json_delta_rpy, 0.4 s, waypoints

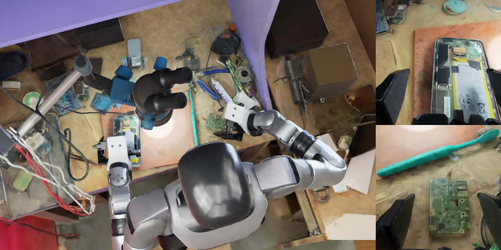R 217 -100 28, 38 67 -64, 87 -50 -1, 65. L 241 180 46, 84 -14 -53, -21 -98 -7, 80. Camera -104 81 1288, 26 -7 -96, -27 -96 0

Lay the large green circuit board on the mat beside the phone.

{"right": {"position": {"x": 1.0, "y": 5.8, "z": -16.1}, "rotation": {"roll": -0.3, "pitch": 0.3, "yaw": -0.6}}, "left": {"position": {"x": 44.9, "y": 56.0, "z": 3.6}, "rotation": {"roll": -7.5, "pitch": -9.5, "yaw": 2.1}, "grip": 1.00}}
